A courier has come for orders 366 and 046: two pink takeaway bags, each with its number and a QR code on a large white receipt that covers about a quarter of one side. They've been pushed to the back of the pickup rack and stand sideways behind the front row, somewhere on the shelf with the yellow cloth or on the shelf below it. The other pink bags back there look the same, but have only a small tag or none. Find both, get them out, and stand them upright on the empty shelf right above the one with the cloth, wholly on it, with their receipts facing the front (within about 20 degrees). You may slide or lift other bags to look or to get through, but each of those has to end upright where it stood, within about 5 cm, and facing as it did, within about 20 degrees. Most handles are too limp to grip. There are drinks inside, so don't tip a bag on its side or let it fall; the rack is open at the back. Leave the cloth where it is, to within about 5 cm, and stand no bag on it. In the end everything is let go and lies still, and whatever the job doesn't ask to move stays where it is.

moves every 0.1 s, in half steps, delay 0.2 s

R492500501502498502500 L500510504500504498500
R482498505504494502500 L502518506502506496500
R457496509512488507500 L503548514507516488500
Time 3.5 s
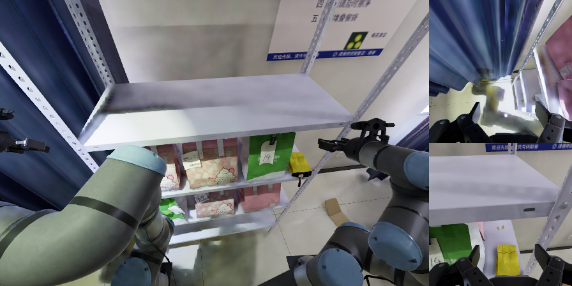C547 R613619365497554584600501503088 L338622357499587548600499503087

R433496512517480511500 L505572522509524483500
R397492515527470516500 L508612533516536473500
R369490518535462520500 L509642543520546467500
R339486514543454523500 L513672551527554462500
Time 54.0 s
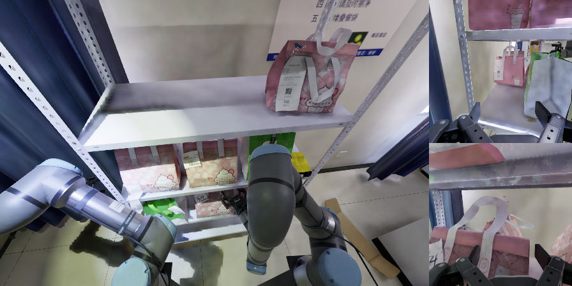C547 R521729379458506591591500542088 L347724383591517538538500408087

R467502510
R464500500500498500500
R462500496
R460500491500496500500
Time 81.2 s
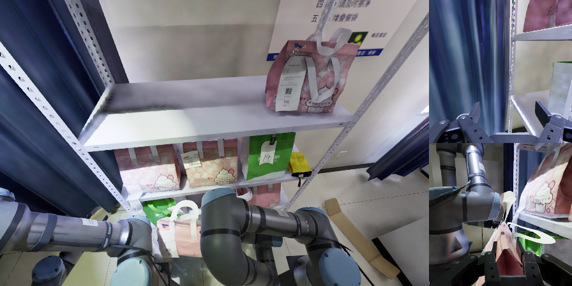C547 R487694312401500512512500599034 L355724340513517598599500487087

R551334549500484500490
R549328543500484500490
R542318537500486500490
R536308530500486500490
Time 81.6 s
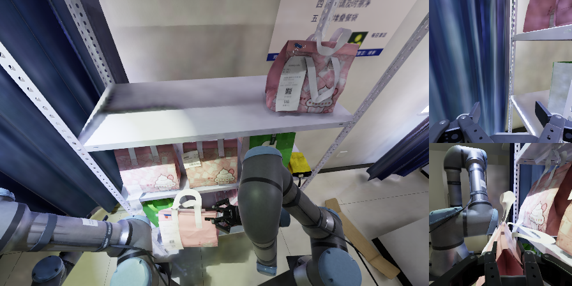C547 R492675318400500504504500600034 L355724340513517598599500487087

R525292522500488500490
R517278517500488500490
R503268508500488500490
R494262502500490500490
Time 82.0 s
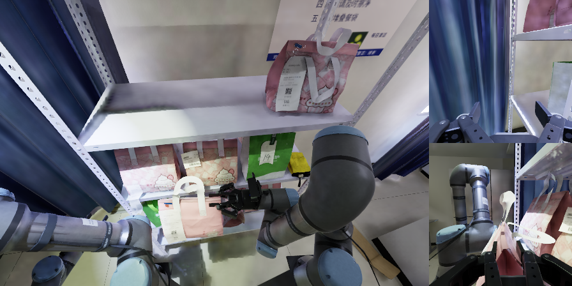C547 R496650323400500498498500600034 L355724340513517598599500487087

R482260493502490500490
R473258488502492500490
R463260484
R455260479
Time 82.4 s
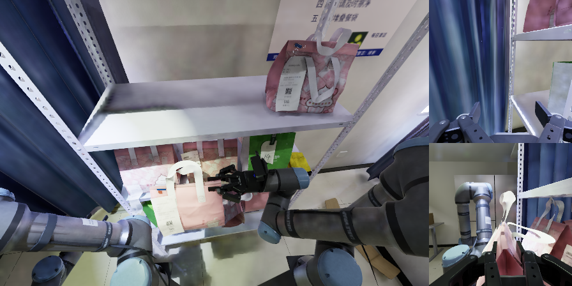C547 R495625323400500494494500600034 L355724340513517598599500487087

R447262481
R441264482
R435268486500502502490
R429270489500506502490
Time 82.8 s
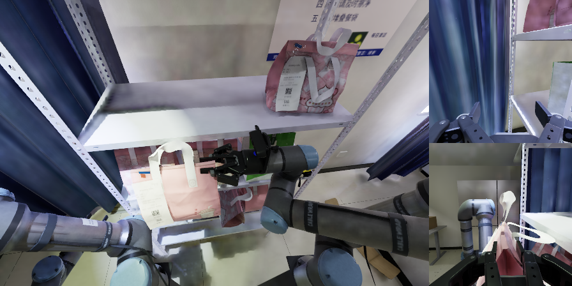C547 R489593321400501492492500600034 L355724340513517598599500487087

R428284497500508502490
R428298503500510500490
R433322510500510500490
R437342516500510500490
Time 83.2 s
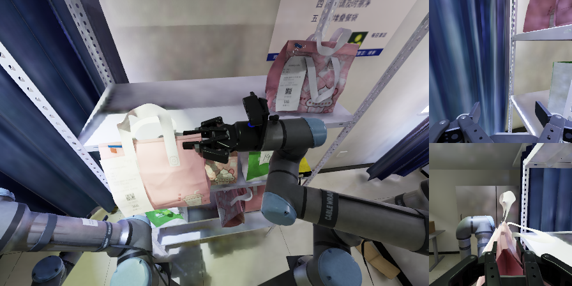C547 R480567320400500494494500600034 L355724340513517598599500487087

R443368520500512500490
R448386523500512500490
R454410531500510500490
R459430541500508500490
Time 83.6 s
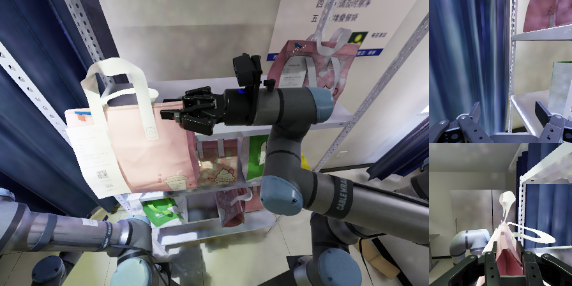C547 R473548322400500499499500600034 L355724340513517598599500487087

R462458566
R462478588500500500490
R461492614
R457500636500494500490
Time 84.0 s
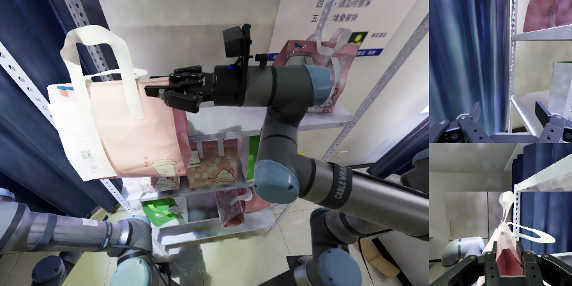C547 R468541328400500502502500600034 L355724340513517598599500487087

R456500652500492500490
R456500661500492500490
R457500668500492500490
R461500668500494500490
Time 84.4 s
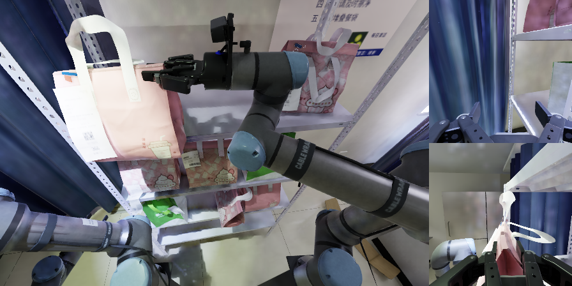C547 R463541344400500499499500600034 L355724340513517598599500487087

R466504658
R471504646500494500490
R476510623
R479512603
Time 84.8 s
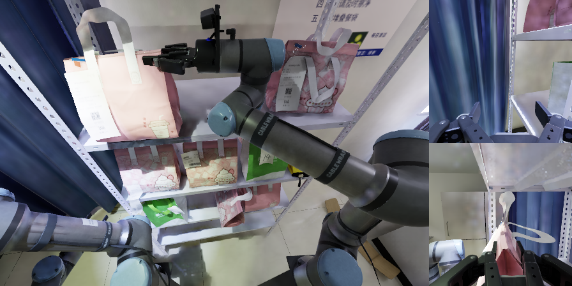C547 R458541364400500497497500600034 L355724340513517598599500487087

R487520577
R490526557
R495528540
R496528526
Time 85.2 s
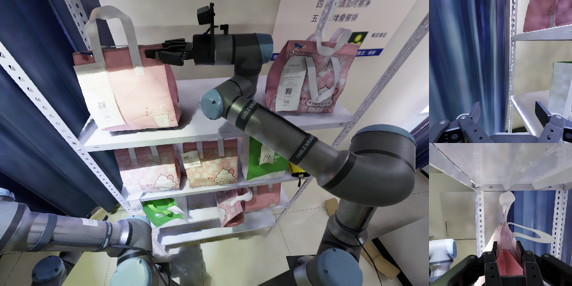C547 R456542375400501495495500600034 L355724340513517598599500487087

R497520516
R497514510
R495512508500500500540
R496510506500500500540
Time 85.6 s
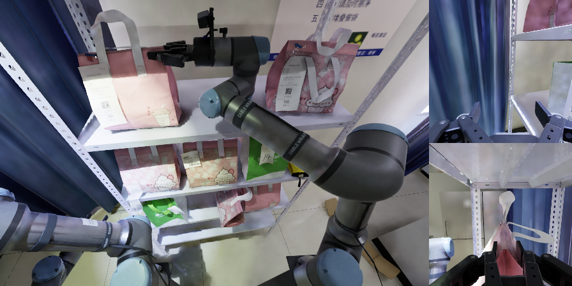C547 R456544378400500495495500600034 L355724340513517598599500487087

R496508504500500500540
R498508504500500500540
R498506504500500500537
R498504502500500500522
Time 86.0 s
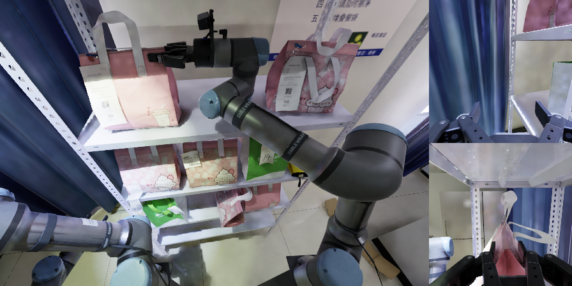C547 R456545378400500495495500600055 L355724340513517598599500487087

R498504502500500500507
R498504502
R498504502
R498502502
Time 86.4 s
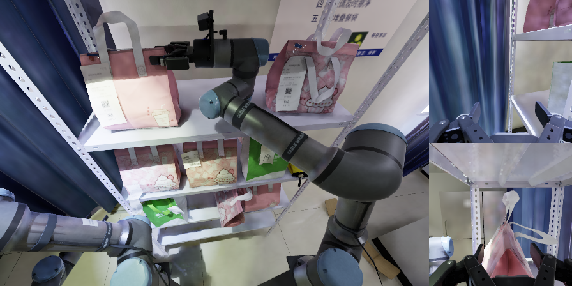C547 R456545378400500495495500600077 L355724340513517598599500487087

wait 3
R508500501
R518500501
R546500501500502500500
R570498500500504500500
R588498496500510500500
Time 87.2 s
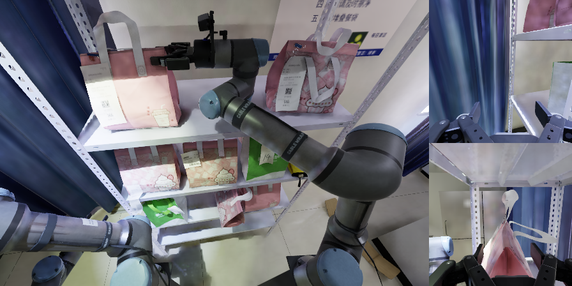C547 R457546379400500495495500600077 L355724340513517598599500487087

R599498494500514500500
R594508476500520500500
R587516461500526498500
R574538435500536496500
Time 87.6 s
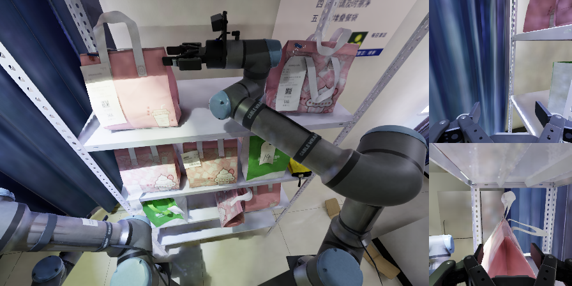C547 R466546379400500498498500600077 L355724340513517598599500487087

R564558410500544496500
R549586393502552494500
R540608382505558492500
R530628380507560490500
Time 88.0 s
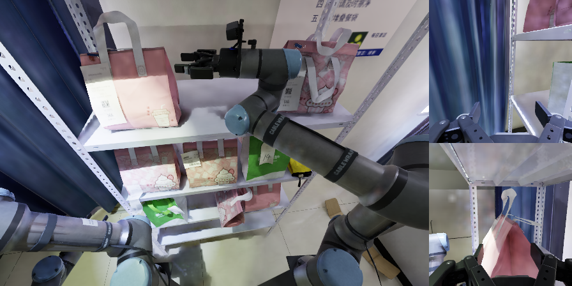C547 R475551370401502515515500599077 L355724340513517598599500487087

R526642379507558488500
R524658383509556489500
R521668385509554489500
R521684389511552489484
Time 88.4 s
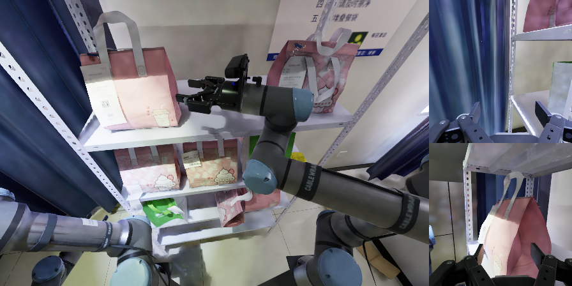C547 R478566356408505538538497592077 L355724340513517598599500487087

R523696391511550489484
R524710403509546489484
R527720416509544489490
R528728434507540488500
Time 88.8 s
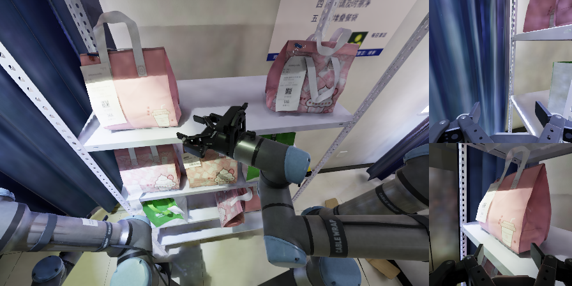C547 R479586344417507555555492583071 L355724340513517598599500487087

R527734448505536488500
R524736465501532490500
R523738477499528490500
R519740491495524492500
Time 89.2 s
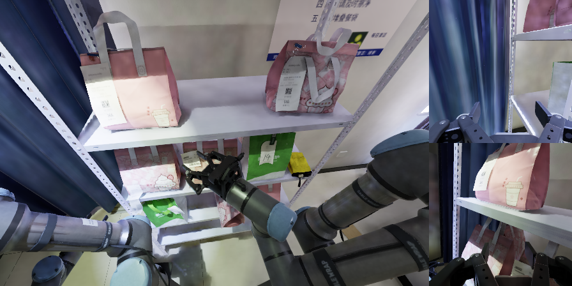C547 R482617335429510570569486571061 L355724340513517598599500487087

R516740501490522493500
R513742513484520495500
R511742519478520497500
R508742527474520498500
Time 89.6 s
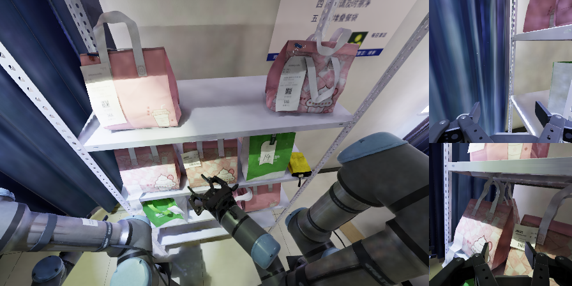C547 R483646334437515577575486564061 L355724340513517598599500487087

R508742533470522500500
R508742539468524502500
R507740545468526504500
R513726545472526504500
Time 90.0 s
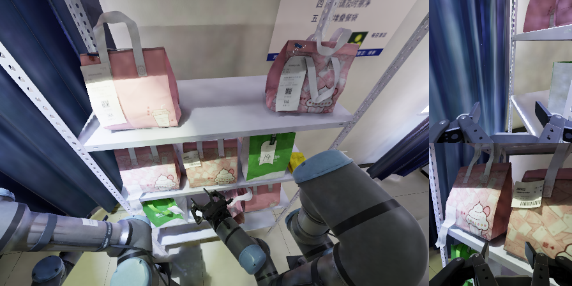C547 R484675337444524579580492559061 L355724340513517598599500487087

R515712543476526504500
R526692526484526501500
R534676506490524499500
R545656479498522496500
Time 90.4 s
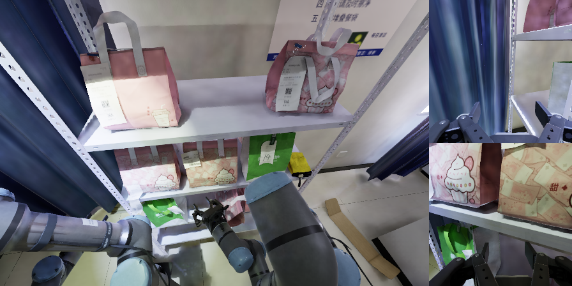C547 R485702342452533582586500550061 L355724340513517598599500487087

R555642457507520492500
R564624440513514491500
R571608430517510491500
R575592431518506493500
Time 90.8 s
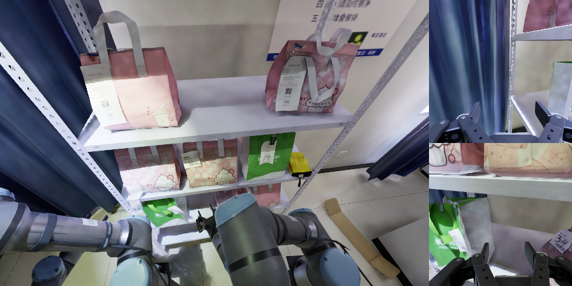C547 R490722339461534585591498542061 L355724340513517598599500487087

R576580433520502495500
R582568441520500497500
R585558449520500499500
R596544464522504501500
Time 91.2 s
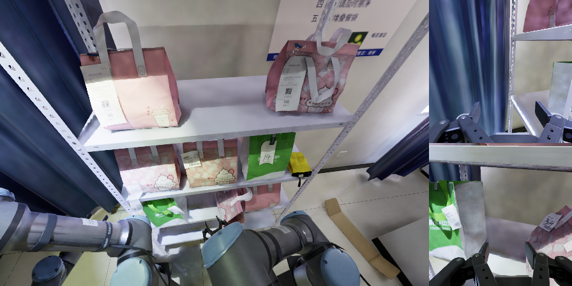C547 R499733330465529589592493539061 L355724340513517598599500487087

R604534475522506503500
R617514491523514510500
R626494506525520514500
R633472525527526518500
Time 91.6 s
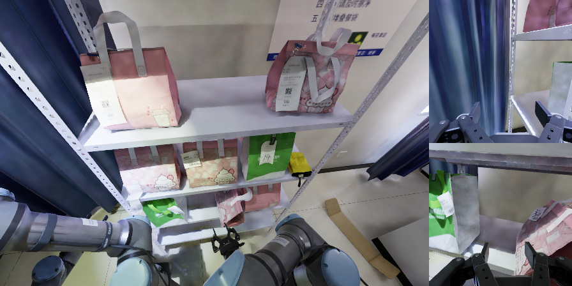C547 R511740326466522592592489537061 L355724340513517598599500487087

R636454539527532522500
R621448546527530524500
R607448549525528524500
R582456541519520519500
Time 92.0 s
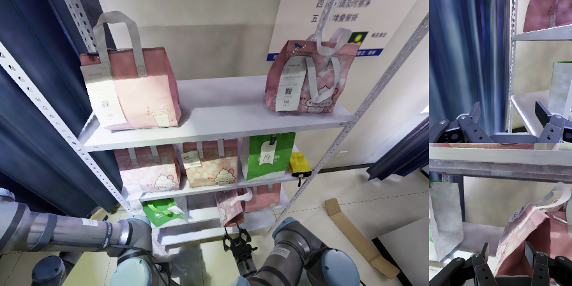C547 R527737329476510597597493525061 L355724340513517598599500487087

R560466532513514515500
R537478520509508509500
R523486514506506504500
R512492507
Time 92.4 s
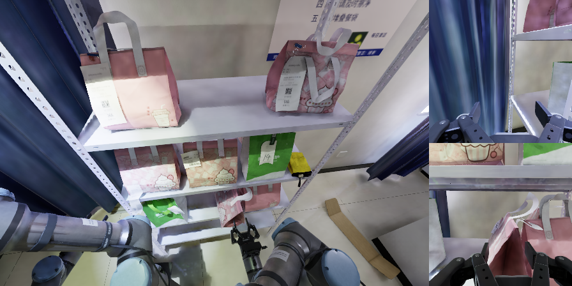C547 R535733333483502599599499517061 L355724340513517598599500487087

R506496504
hold
hold
hold
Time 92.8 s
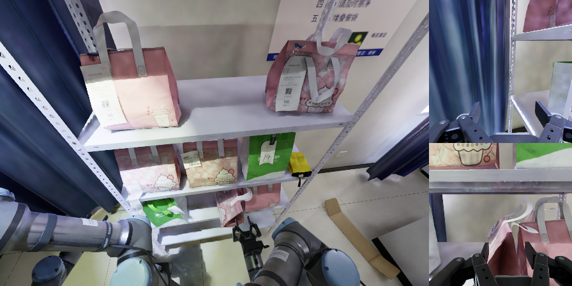C547 R538731334485500599599500515061 L355724340513517598599500487087

hold
R498500506
R497500514
R496500532498500500500
R493500550
R492500564496500500500
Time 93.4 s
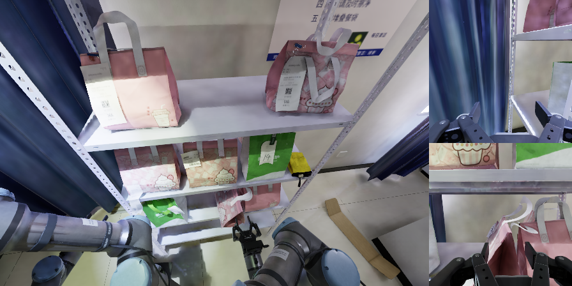C547 R538731335486500599599500514061 L355724340513517598599500487087

R491500574494500500500
R491500576
R491498576
R494496564
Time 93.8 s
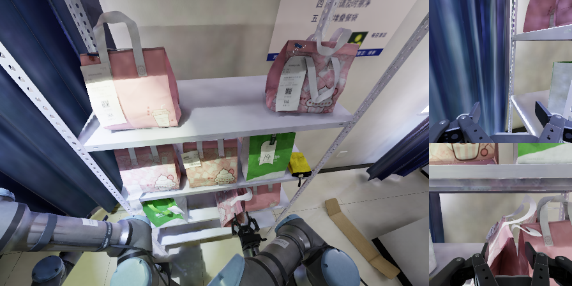C547 R536732343486502599599500514061 L355724340513517598599500487087

R495496550
R496498532498500500460
R497498520498500500460
R497500510498500500460
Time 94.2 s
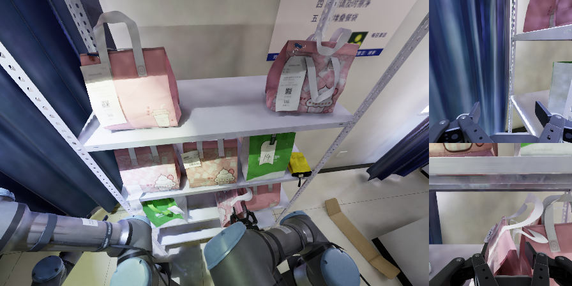C547 R536731350486503599599500514061 L355724340513517598599500487087

R500498506
R500500502500500500460
R502500500500500500466
R502496500500500500474
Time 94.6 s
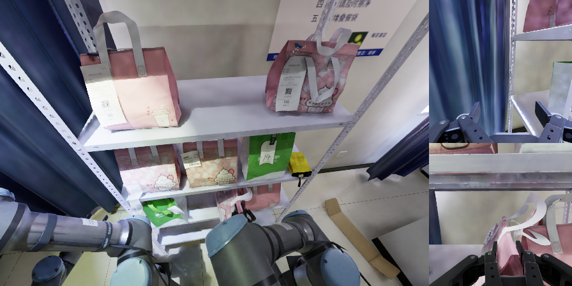C547 R535731352486503599599500514027 L355724340513517598599500487087

R502492500500500500475
R502486498500500498475
R502480494
R500484494
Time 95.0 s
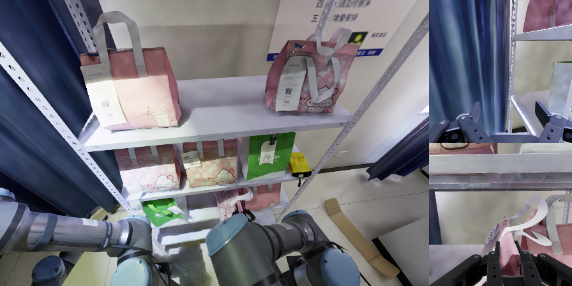C547 R535731352486503599599501514026 L355724340513517598599500487087

R500488494
R500492496
R502496498
hold
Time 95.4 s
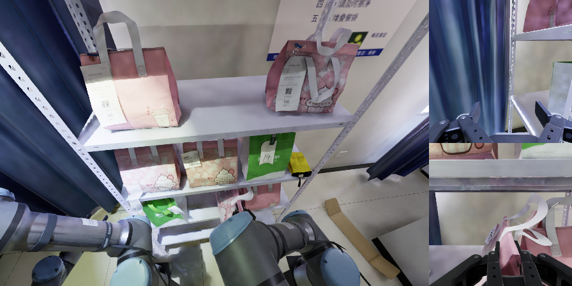C547 R535729351486503599599500514026 L355724340513517598599500487087

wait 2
R496500504500496500490
R492502507502494500490
R481502517504490500490
R472502524506486500490
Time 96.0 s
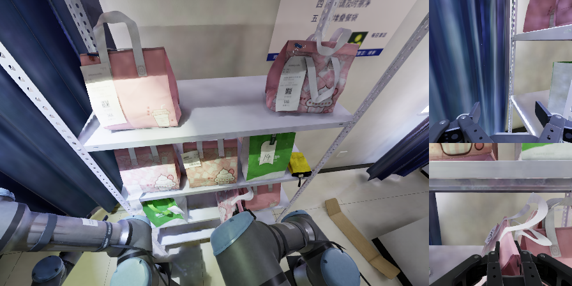C547 R535729351485503599599500515026 L355724340513517598599500487087

R468502526506484502490
R466502526506482502490
R456500529504476500490
R448500531502472500490
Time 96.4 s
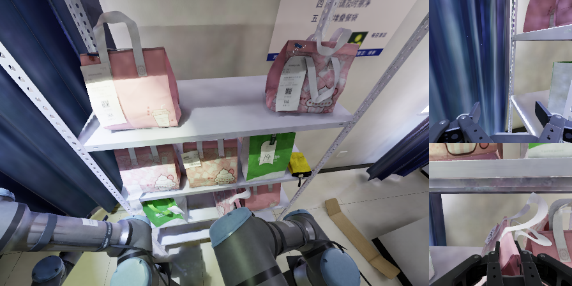C547 R533729354481501598598500519026 L355724340513517598599500487087

R436500532502464500490
R426502531500456500490
R424502525500450500490
R427502517500446500490
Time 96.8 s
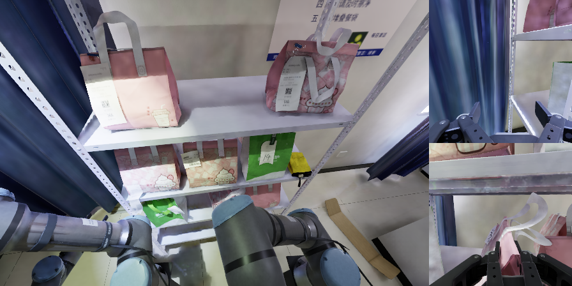C547 R526729358467500595595500533026 L355724340513517598599500487087

R437500510500446500490
R448500503500446500490
R462500498498446498490
R472500494498448498490
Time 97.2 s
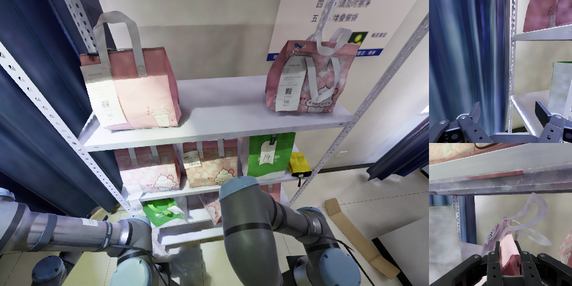C547 R517729360447500585585500553026 L355724340513517598599500487087

R482500493496450496490
R490500493496452496490
R496500496496456496490
R500500498494456496490
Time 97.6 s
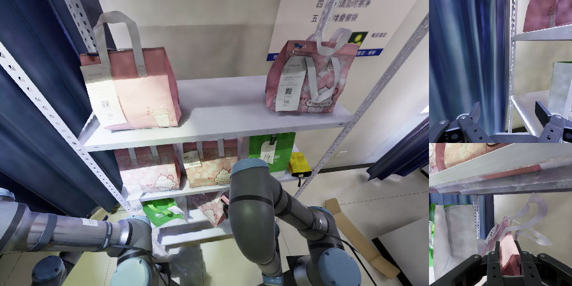C547 R514729360430501572572499570026 L355724340513517598599500487087

R502500502496458496490
R504500504496460496490
R503500508496460496490
R505500510496462496490
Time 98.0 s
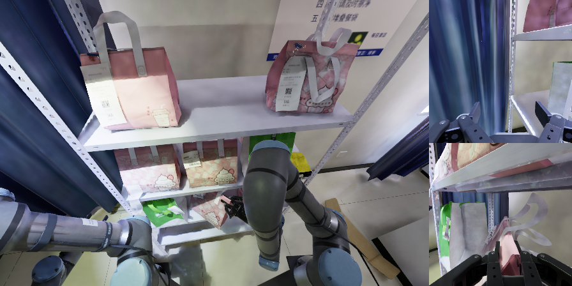C547 R514729360419504558558500582026 L355724340513517598599500487087

R505500512498466496490
R505498514498470496490
R503502512500476498490
R503504512500480498490
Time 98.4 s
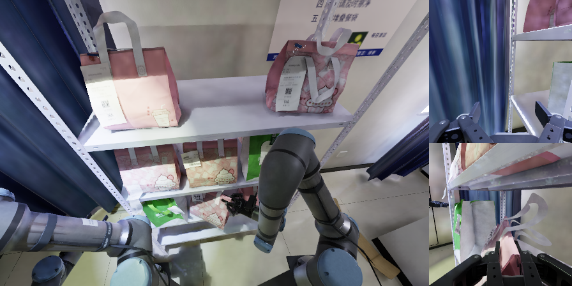C547 R514729361411506545545500589026 L355724340513517598599500487087

R501510508500486500490
R502514506500490500490
R500512504
R500512502
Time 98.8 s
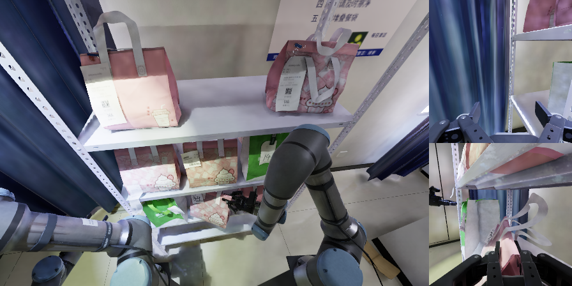C547 R514729362408507538538500592026 L355724340513517598599500487087

R500508500500498500524
R500506500500500500524
R500504500500500500524
R500504500500500500524
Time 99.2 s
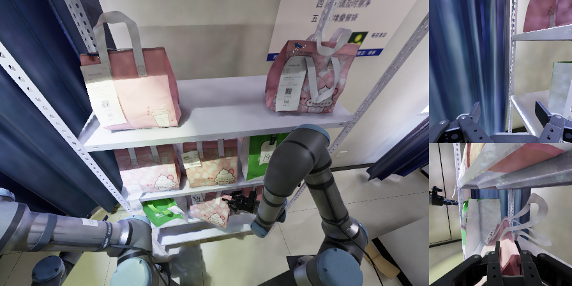C547 R514730362407507536536500593026 L355724340513517598599500487087

R500502500500500500519
hold
hold
hold
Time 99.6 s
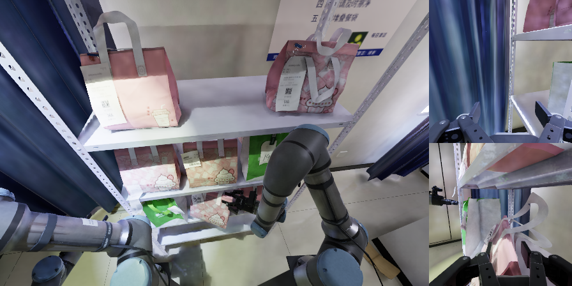C547 R514731362407507536537500593050 L355724340513517598599500487087

R508502499500504498500
R514502497500506498500
R528502494498514498500
R541500493498518498500
R538498494500524500500
R534498498500526500500
